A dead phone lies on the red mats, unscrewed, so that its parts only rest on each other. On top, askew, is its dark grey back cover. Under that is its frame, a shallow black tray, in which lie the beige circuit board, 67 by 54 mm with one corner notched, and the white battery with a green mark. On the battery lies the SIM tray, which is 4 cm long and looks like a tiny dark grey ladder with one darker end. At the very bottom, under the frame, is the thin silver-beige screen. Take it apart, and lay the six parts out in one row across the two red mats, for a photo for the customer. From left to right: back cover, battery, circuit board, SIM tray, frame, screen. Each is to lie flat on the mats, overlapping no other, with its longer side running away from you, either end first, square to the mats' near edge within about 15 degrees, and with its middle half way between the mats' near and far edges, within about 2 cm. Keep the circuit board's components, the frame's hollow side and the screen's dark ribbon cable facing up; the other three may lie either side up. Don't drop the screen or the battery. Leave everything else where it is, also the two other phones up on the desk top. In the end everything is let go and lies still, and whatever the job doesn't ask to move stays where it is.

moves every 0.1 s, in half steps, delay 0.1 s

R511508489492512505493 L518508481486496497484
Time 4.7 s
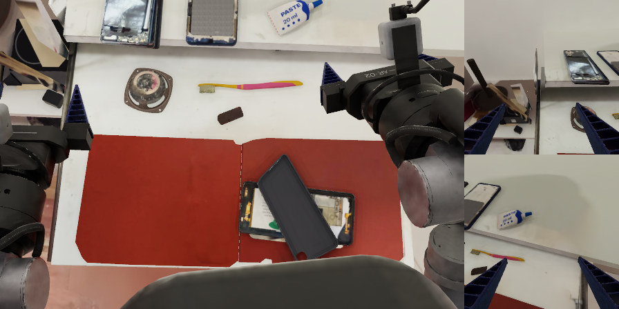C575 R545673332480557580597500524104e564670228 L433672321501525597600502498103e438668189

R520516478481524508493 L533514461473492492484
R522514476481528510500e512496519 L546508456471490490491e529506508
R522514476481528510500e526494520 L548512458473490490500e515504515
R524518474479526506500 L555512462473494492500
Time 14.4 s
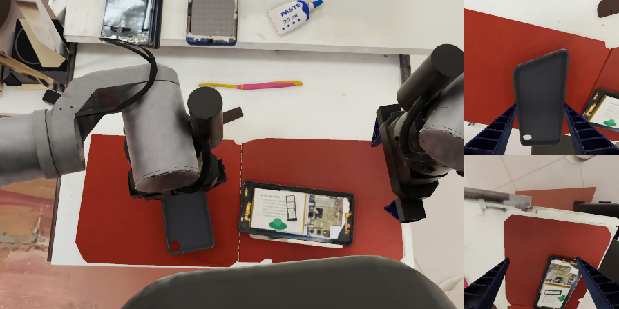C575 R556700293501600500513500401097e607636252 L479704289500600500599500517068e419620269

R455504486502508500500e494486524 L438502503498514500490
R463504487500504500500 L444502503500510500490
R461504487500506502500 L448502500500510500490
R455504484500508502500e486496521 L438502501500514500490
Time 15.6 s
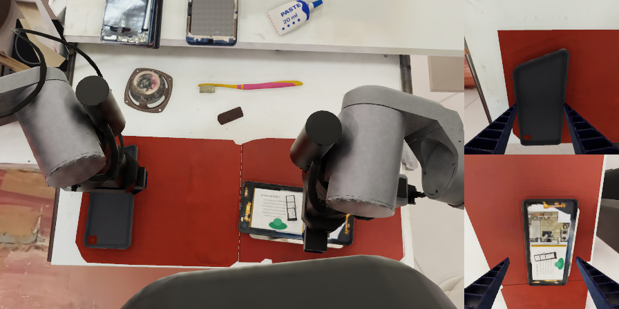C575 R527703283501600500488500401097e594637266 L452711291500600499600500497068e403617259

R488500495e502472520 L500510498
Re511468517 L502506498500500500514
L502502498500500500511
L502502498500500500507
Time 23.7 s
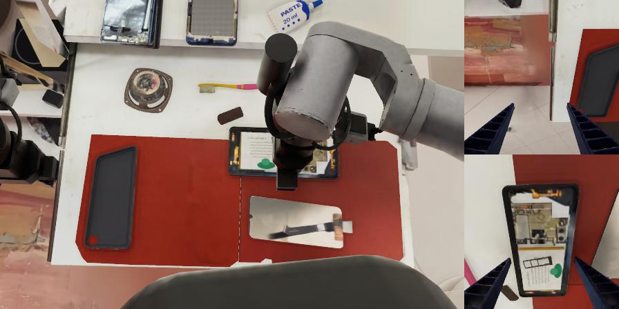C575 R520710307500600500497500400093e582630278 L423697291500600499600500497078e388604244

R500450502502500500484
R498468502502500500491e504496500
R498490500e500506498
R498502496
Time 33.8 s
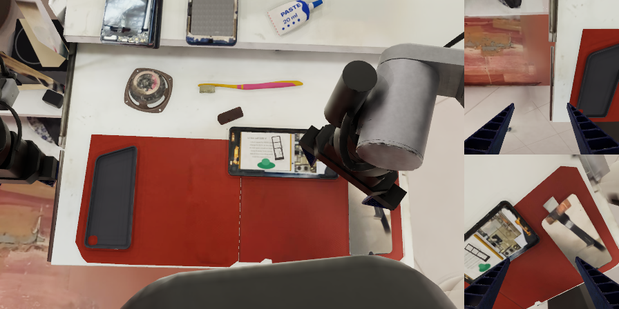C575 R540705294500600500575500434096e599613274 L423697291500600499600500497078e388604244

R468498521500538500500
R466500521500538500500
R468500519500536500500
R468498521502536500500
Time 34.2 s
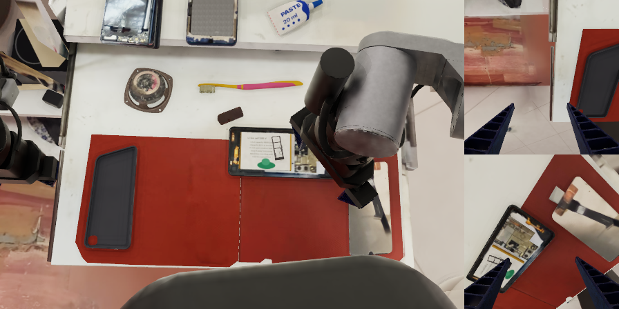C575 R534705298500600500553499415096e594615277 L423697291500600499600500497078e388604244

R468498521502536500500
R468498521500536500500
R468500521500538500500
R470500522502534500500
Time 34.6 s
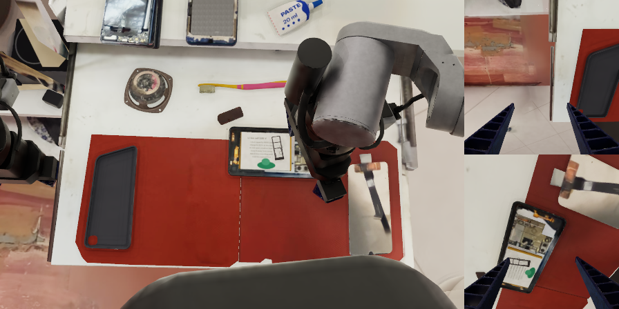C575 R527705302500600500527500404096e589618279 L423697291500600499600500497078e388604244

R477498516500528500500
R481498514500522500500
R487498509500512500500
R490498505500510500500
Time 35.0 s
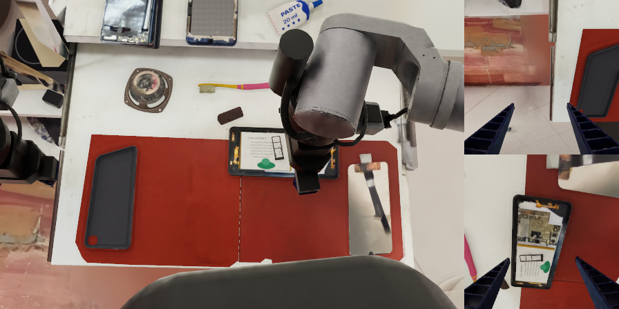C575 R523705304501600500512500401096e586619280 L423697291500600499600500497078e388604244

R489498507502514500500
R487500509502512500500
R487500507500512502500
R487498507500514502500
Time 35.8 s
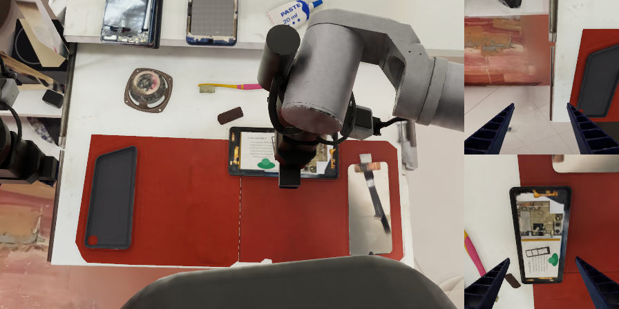C575 R520705306500600500497500400096e583620281 L423697291500600499600500497078e388604244

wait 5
R498522500
R498540500
R502534496
R504522498
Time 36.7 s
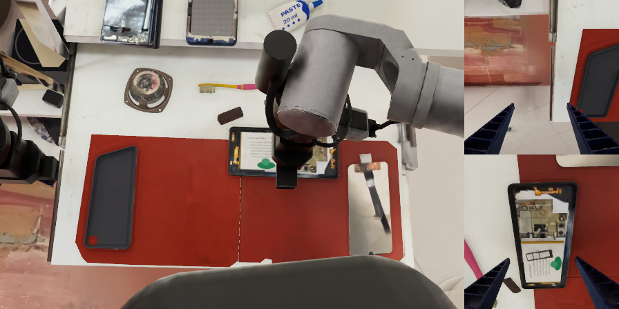C575 R520710307500600500497500400096e582622281 L423697291500600499600500497078e388604244

R502520500
R502514496500500500471
R500506498500500500471
R500502498500500500483
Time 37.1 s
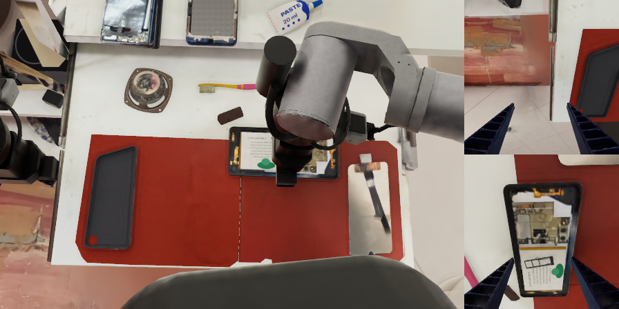C575 R520712307500600500497500400079e582624281 L423697291500600499600500497078e388604244

R500502498500500500489
R500502498500500500489
R500502498500500500489
R500494500
R500488500
R500470498
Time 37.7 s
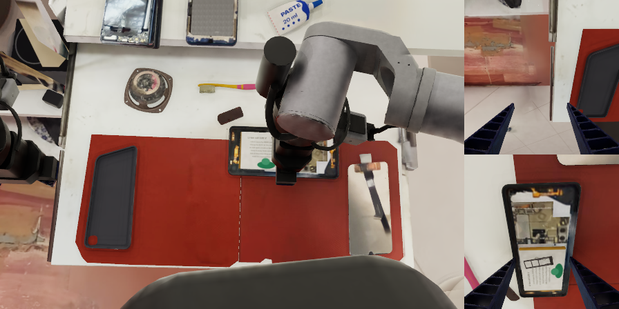C575 R520712307500600500497500400079e582623281 L423697291500600499600500497078e388604244

R500456500
R498470504
R498490502
hold
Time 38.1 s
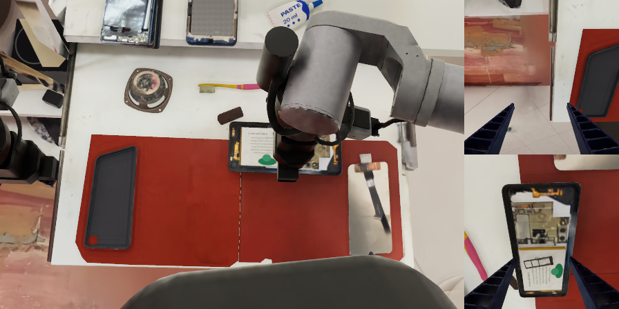C575 R520706307500600501496501400079e583621281 L423697291500600499600500497078e388604244

hold
R503498492500482500490
R505498486500466500490
R507498487500462500490
R507498487500462500490
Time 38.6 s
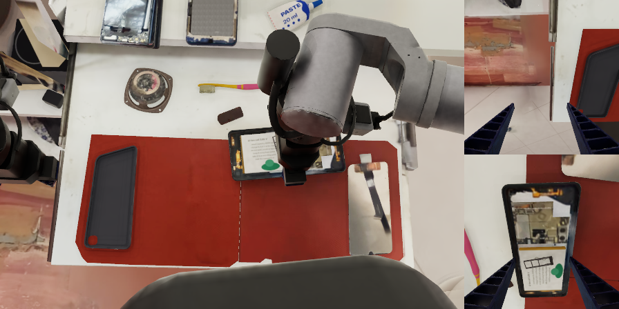C575 R521706305500600501516501401078e583620281 L423697291500600499600500497078e388604244

R507498487500464500490
R505500486500464500490
R505500486500462500490
R507498485500462500490
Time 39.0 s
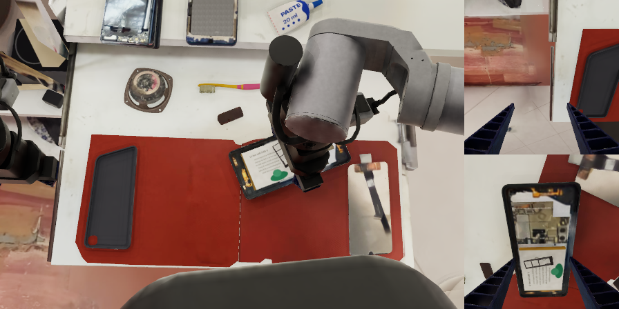C575 R522706302500600501543500410078e585619281 L423697291500600499600500497078e388604244

R507498485500462500490
R505500486500462500490
R505500486500462500490
R507498485500462500490
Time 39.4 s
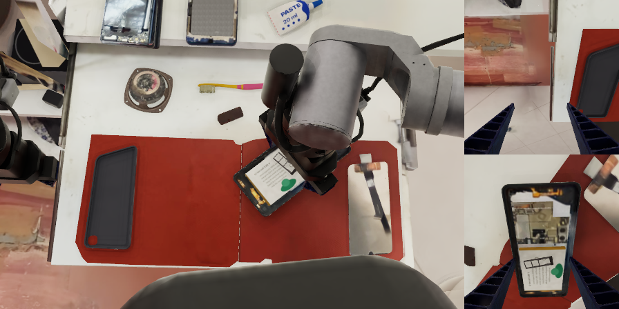C575 R523706299500600501567501426078e585618281 L423697291500600499600500497078e388604244

R507498485500464500490
R507500487500464500490
R505500486498462500490
R505498484498462500490
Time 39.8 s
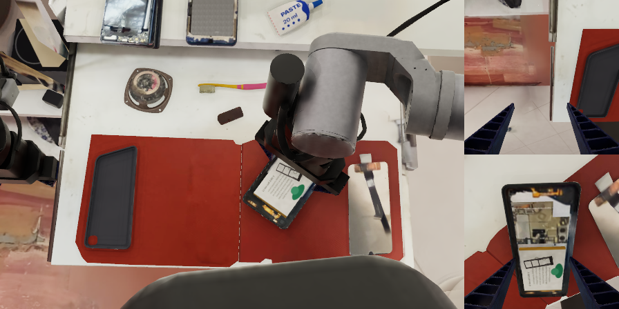C575 R525706296500600500585500447078e586617281 L423697291500600499600500497078e388604244

R507498485500462500490
R509500485500462500490
R507500487500462500490
R507498487500462500490
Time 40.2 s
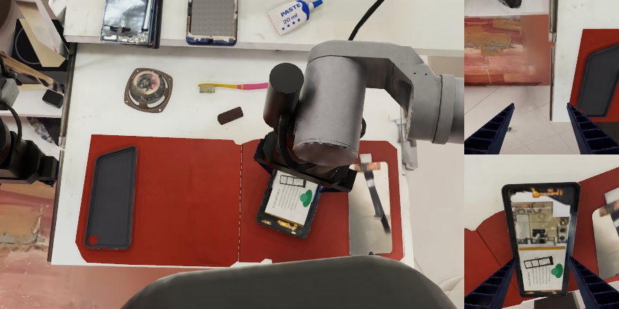C575 R526706293500600500596500473078e587617281 L423697291500600499600500497078e388604244

R514508471500462500490
R522520456500462500490
R517526459500478500490
R510526475
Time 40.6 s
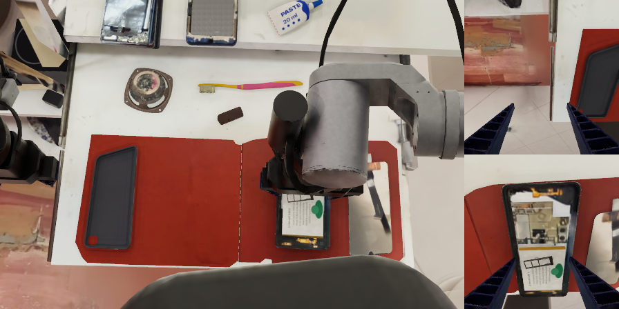C575 R529709286500600500600500497078e589617280 L423697291500600499600500497078e388604244

R505520488
R502514496
R500506500500500500516
R500502500500500500516
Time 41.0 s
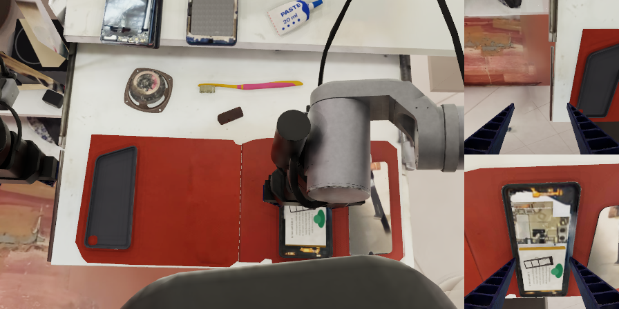C575 R529712285499600501600501497082e589619279 L423697291500600499600500497078e388604244

R500502500500500500511
hold
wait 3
R502488500
R502474500
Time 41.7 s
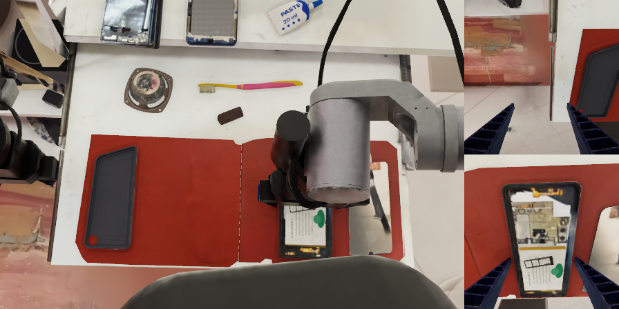C575 R530712285500600500600500497093e590618279 L423697291500600499600500497078e388604244

R494458498500518500460
R489450493500534500460
R492468497500566500460
R498490500500598500463
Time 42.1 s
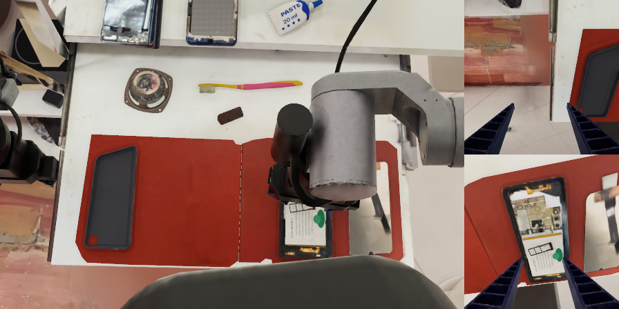C575 R528704284500600500594500467047e591616278 L423697291500600499600500497078e388604244

R502500498500606500476
R500498498500606500491
R500498498500606500500
R500498500502604500500
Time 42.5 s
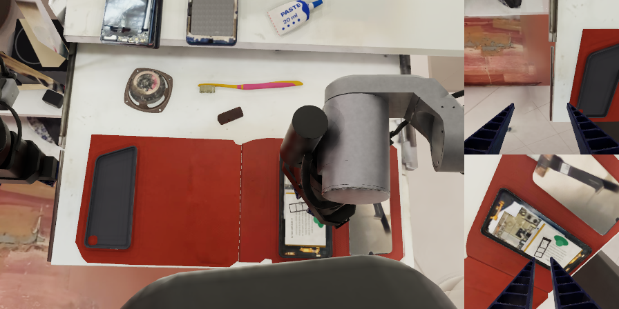C575 R528704284501600500539500408023e594618276 L423697291500600499600500497078e388604244

R500498498500558500500
R500498498500512502500
hold
hold
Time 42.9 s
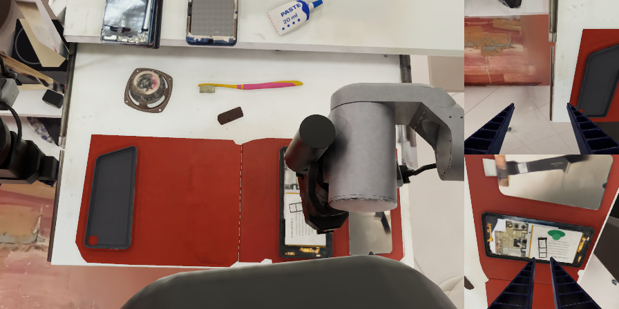C575 R529704284500600500514500401023e596619275 L423697291500600499600500497078e388604244

hold
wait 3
R500522500
R500540500
R502534494
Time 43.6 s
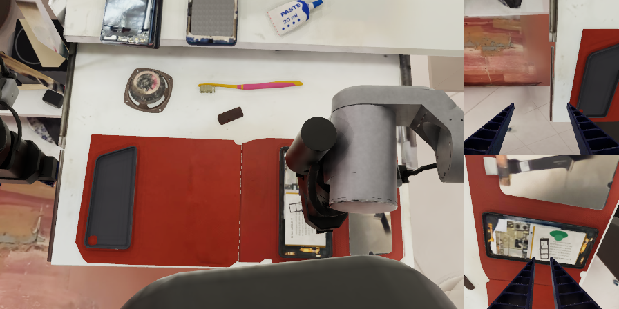C575 R528708284499600501514501401023e596621274 L423697291500600499600500497078e388604244

R502520498
R500518500
R502514498
R502506498
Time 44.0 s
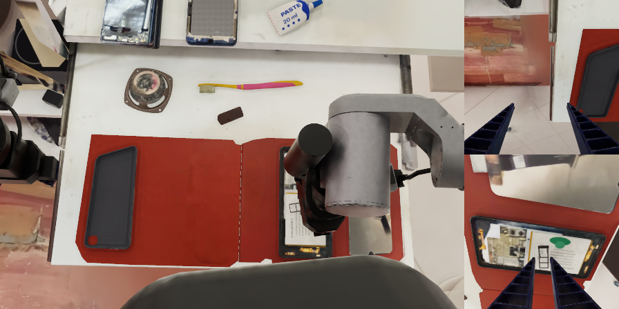C575 R528711284500600501514501401023e595623274 L423697291500600499600500497078e388604244

R500502500500498498477
R500502500500500498477
R502502500498500500489
R502502500498500500489
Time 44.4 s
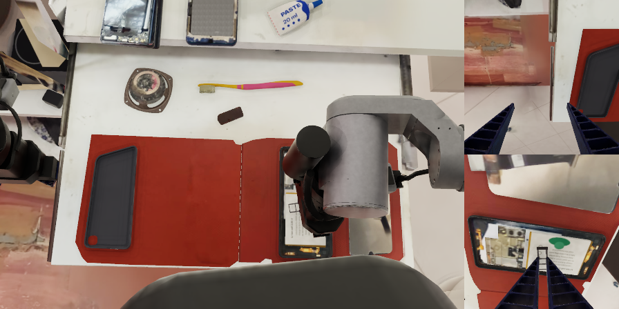C575 R528711284500600500515500401012e595623274 L423697291500600499600500497078e388604244

R502502500500500500489
R502494500
R502488500
R500472500
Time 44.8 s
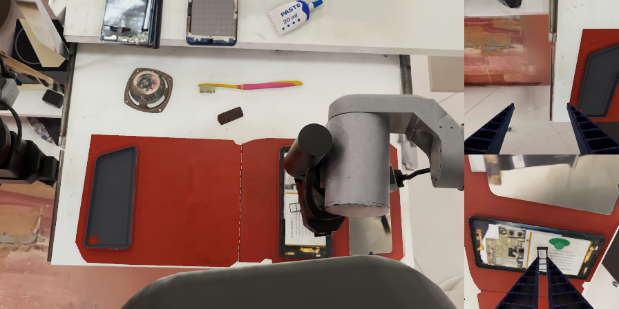C575 R529710284500600500515500401012e595622274 L423697291500600499600500497078e388604244

R500458502
R500472502
R500492502
hold
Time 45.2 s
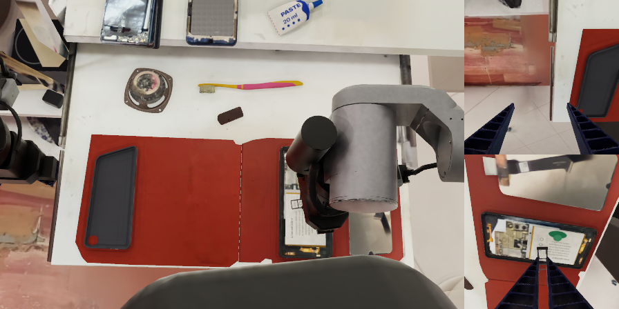C575 R528705284500600501515501401012e596620275 L423697291500600499600500497078e388604244

hold
R496500500500484498490
R490500499500468498490
R486500501500464500490
R490502503498464500490
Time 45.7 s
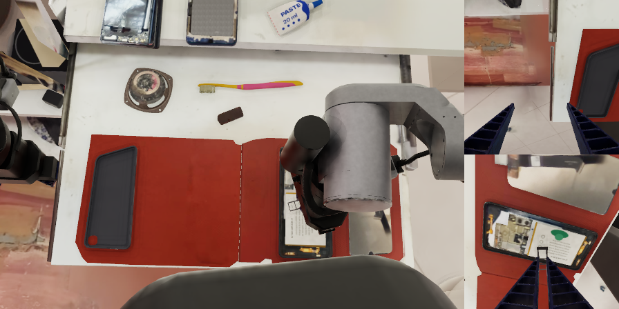C575 R527705284500600501533501406012e594619276 L423697291500600499600500497078e388604244

R488502503498464500490
R488502505500466500490
R488500503500464500490
R488500503500464500490
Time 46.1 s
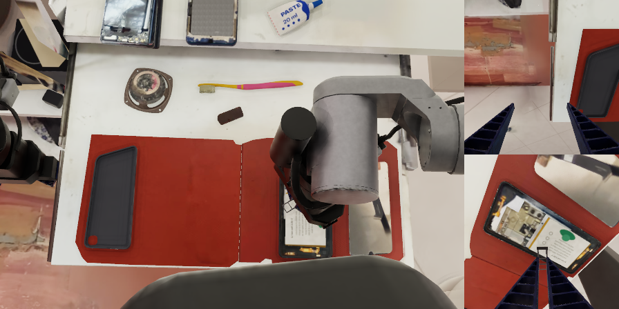C575 R524705285500600500558500419012e590619278 L423697291500600499600500497078e388604244

R486502503500464500490
R488502501500464498490
R488502501500464498490
R488502503500464500490
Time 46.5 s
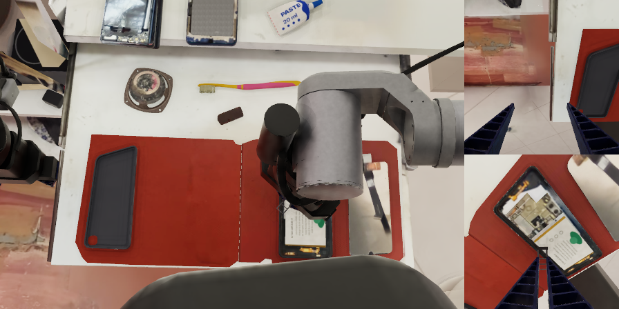C575 R521705285500600501578501438012e587619280 L423697291500600499600500497078e388604244

R488500503500464500490
R488500503500464500490
R488502503500464500490
R490502503500464498490
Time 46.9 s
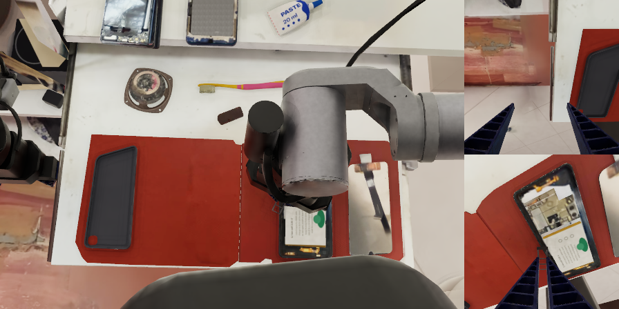C575 R519705286499600501592501462012e582619282 L423697291500600499600500497078e388604244

R470516504500464498490
R453530508500466500490
R469522506500480500490
R488518505500480498490
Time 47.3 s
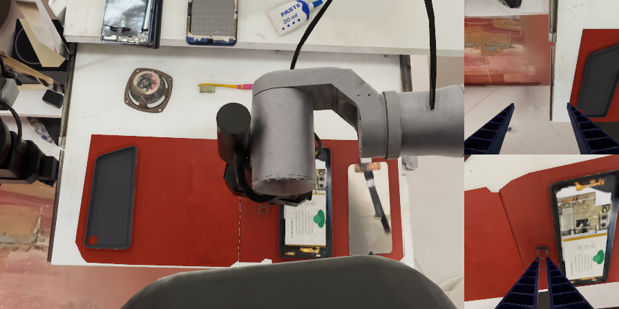C575 R512709286499600500599501484012e575621284 L423697291500600499600500497078e388604244

R488522505500468498490
R490520503500480500490
R498514504
R502508502500500500514
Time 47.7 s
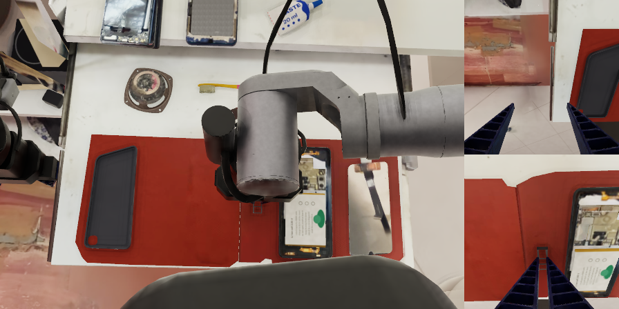C575 R510712287499600500600501497012e572622284 L423697291500600499600500497078e388604244

R502504500500500500514
R500500500500500500510
hold
hold
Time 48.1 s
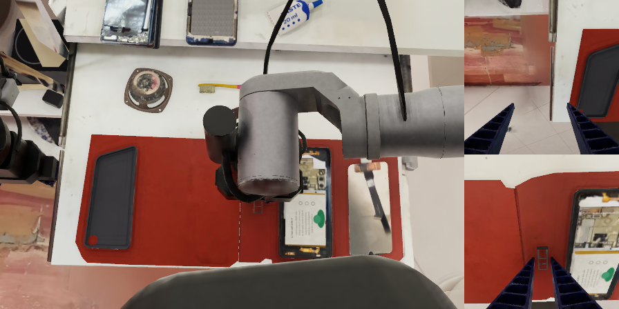C575 R510713287499600500600501498025e572622284 L423697291500600499600500497078e388604244

hold
R500488500
R500476500
R500460502500516500540
R500450500500534500540
R498468502500568500540
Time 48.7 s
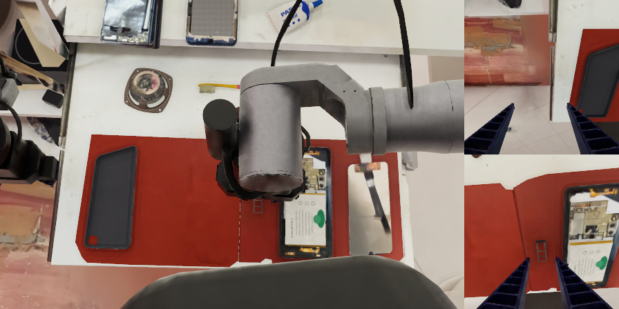C575 R511706287500600500599500484058e574620284 L423697291500600499600500497078e388604244

R498490500500596500535
R502500498500606500522
R500500498500606500508
R500500498500604500500
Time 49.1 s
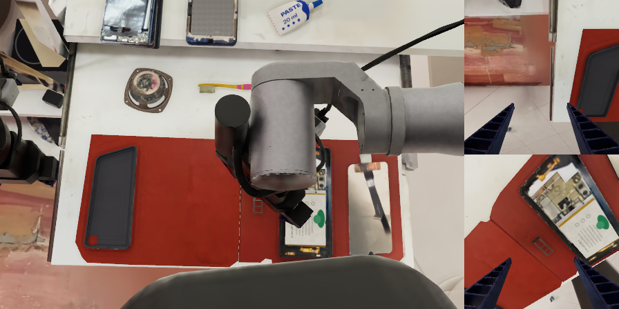C575 R511704287500600500558500419092e577621283 L423697291500600499600500497078e388604244

R500500498500604500500
R500500498500558500500
R498500498500510500500
hold
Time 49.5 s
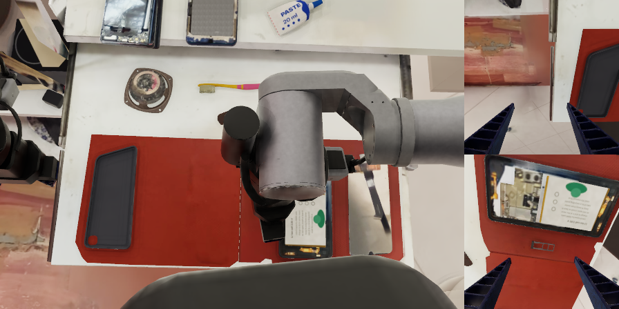C575 R511705287501600500517500401093e581624281 L423697291500600499600500497078e388604244

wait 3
R525500494500506502500e527498490
R576504474500522502500e579492466
R614504451500532500500e613484445
R593500445498524500500e588482451
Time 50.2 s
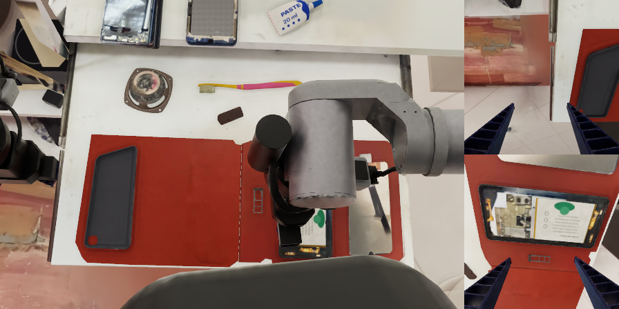C575 R525705283500600501502501400093e589622277 L423697291500600499600500497078e388604244

R539498469498510500500e538490477
R505500492
hold
hold
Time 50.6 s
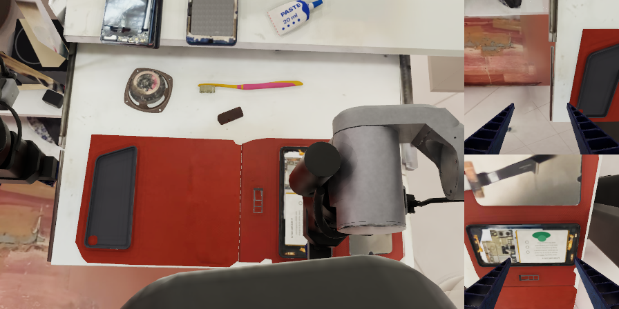C575 R529705279500600500498500400093e597621273 L423697291500600499600500497078e388604244

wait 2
R500522500
R500540500
R502532496
R502520496
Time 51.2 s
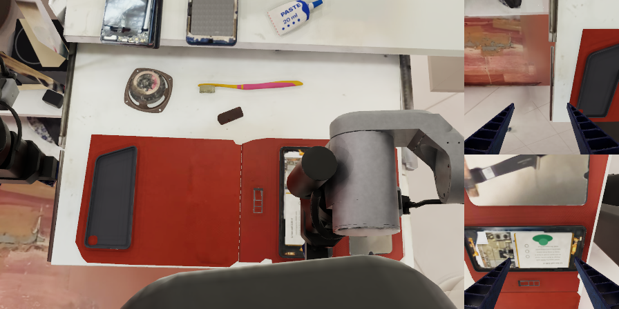C575 R529710279500600500498500400093e597623272 L423697291500600499600500497078e388604244

R502518500
R502512498
R502506498
R500504498500500500481
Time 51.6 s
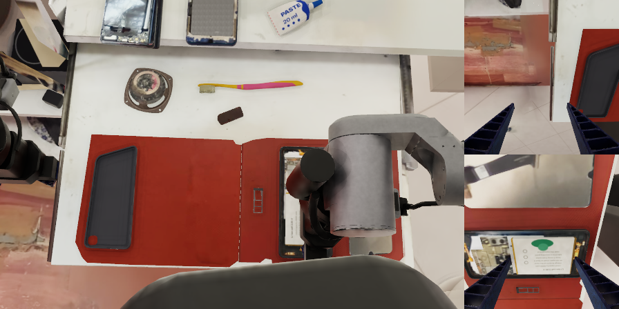C575 R529712279500600500498500400093e597625272 L423697291500600499600500497078e388604244

R500502498500500500481
R502502496498500500489
R502502496498500500489
R502502496500500500489
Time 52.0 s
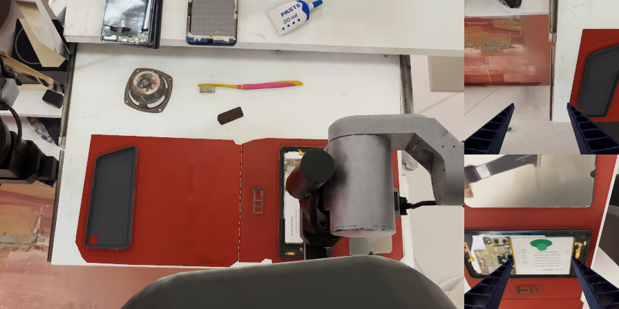C575 R529712280500600501498501400085e597624272 L423697291500600499600500497078e388604244

R502496496
R502488496
R502472498
R500458502
R498472502
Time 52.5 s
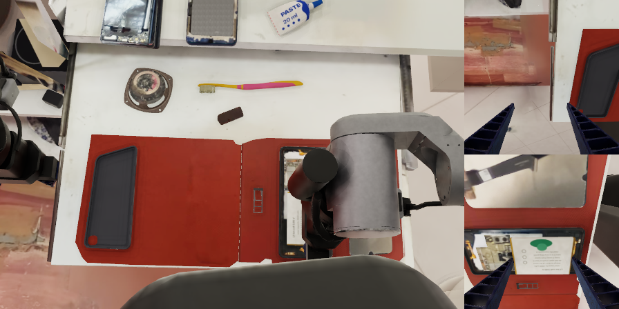C575 R530707279500600500498500400085e597623272 L423697291500600499600500497078e388604244

R498490502
hold
hold
R472498504
R441498507
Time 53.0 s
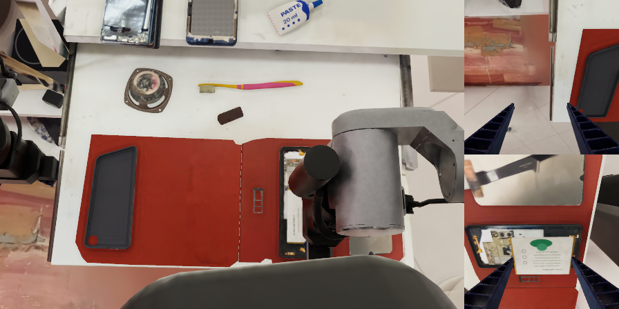C575 R528706279501600501498501400085e595622274 L423697291500600499600500497078e388604244

R441500509
R445502512
R439502511
R443500509
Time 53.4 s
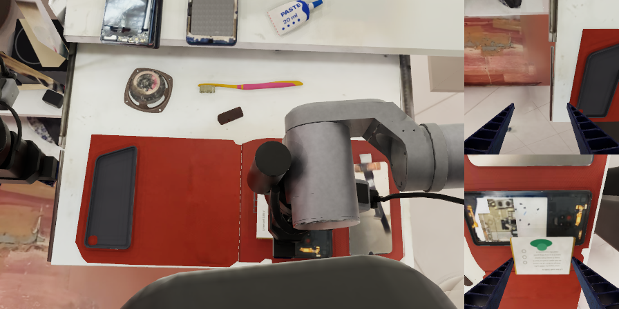C575 R514706281500600501498501400085e583626279 L423697291500600499600500497078e388604244

R445500510
R439502511
R445502510
R447502512
